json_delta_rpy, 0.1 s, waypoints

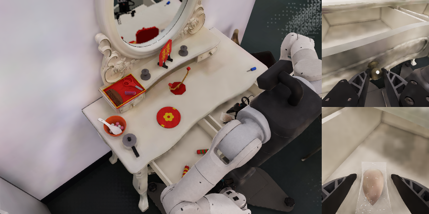R 213 -139 36, 56 32 -76, 50 -87 0, 75. L 43 176 53, 75 -26 -61, -33 -94 0, 22. Camera -124 614 1357, 41 -33 -85, -63 -77 0

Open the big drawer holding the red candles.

{"right": {"position": {"x": -0.5, "y": -0.2, "z": -0.2}, "rotation": {"roll": -0.3, "pitch": 0.1, "yaw": 0.0}, "grip": 0.91}, "left": {"position": {"x": -9.0, "y": -2.7, "z": 0.0}, "rotation": {"roll": 0.0, "pitch": 0.1, "yaw": -0.8}, "grip": 0.00}}
